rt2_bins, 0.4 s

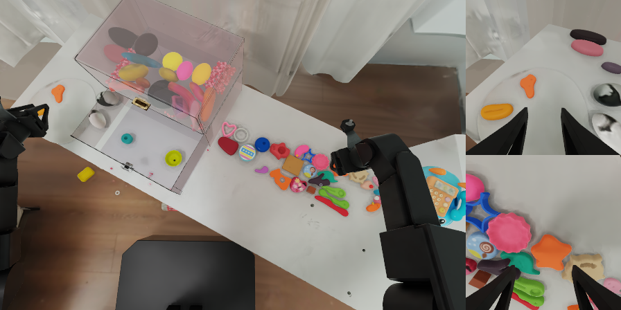R 475 -521 49, -1 1 -100, 25 -97 -1, 62. L 610 370 108, 88 2 -48, 3 -100 2, 37. Camera 339 -188 686, 24 0 -97, 2 -100 1

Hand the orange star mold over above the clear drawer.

0 127 124 132 127 127 201 98 78 120 156 126 129 64 159
